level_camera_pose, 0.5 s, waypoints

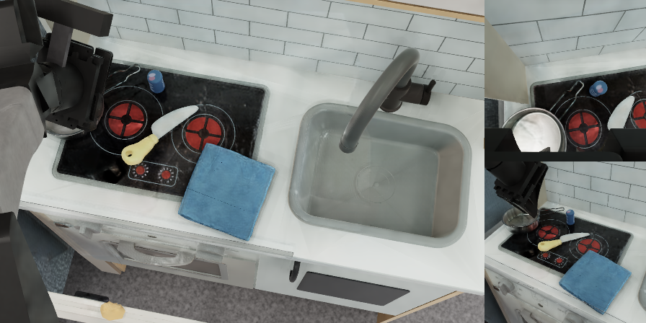R -207 773 341, 20 83 52, 94 -1 -35, 31. Camera 905, 0 95 33, 100 0 0
R448693335520583552594499465031

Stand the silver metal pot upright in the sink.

R448704337520583552594499465031
